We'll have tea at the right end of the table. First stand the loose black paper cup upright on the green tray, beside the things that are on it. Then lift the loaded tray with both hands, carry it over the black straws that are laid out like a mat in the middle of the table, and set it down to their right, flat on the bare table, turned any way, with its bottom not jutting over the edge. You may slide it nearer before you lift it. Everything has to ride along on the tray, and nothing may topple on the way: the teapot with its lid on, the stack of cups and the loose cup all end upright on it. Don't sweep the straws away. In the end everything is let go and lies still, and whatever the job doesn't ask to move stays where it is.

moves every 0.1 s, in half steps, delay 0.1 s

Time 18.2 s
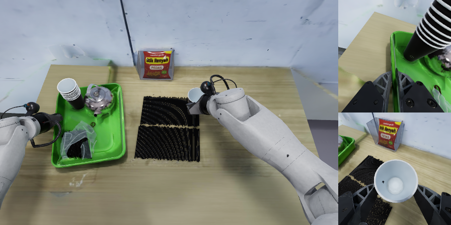C559 R519679365472577557590500544065e584620263 L384700365511575566597477509010e387637244

R401484413500486500500e504504494
R399486415500486500500e496504502
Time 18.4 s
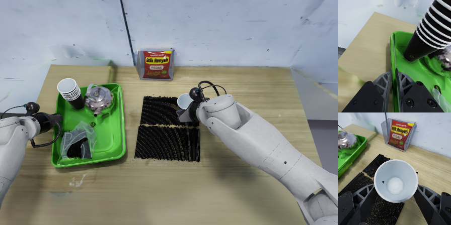C559 R512678358470577556588500547065e584621262 L384700365511575566597477509010e387637244

R396486420502484500500
R386488426500484502500
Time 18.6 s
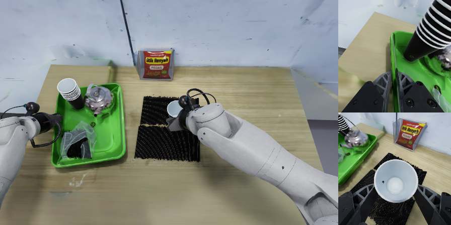C559 R500676349467576555585499552065e583623263 L384700365511575566597477509010e387637244

R380494429498484502500
R375494443500484500500e447518542
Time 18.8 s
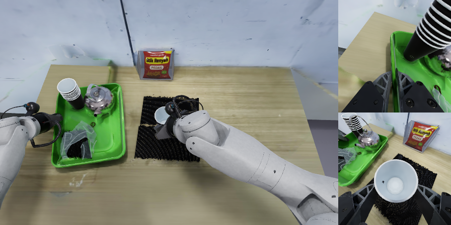C559 R491675344465577554583500555065e580625264 L384700365511575566597477509010e387637244

R374496453500484500500e438512551
R373494469500484500500
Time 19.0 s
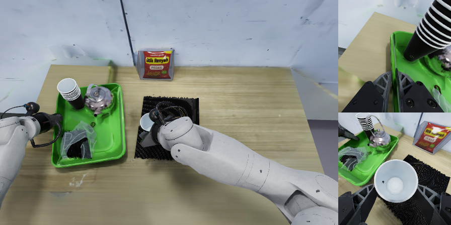C559 R478675338462577551580500560065e574627268 L384700365511575566597477509010e387637244

R372498477500484500500
R372500483500484500500
